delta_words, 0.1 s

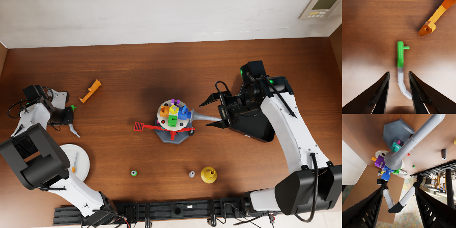R 116 675 264, -75 66 -3, 30 31 -90, 64. L -430 872 327, -3 96 28, 100 1 8, 39. Camera 903, 0 93 37, 100 0 0

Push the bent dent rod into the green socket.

R right 0 tipaway 0 open 1 L right 3 down 9 near 2 tipnear 1 close 1
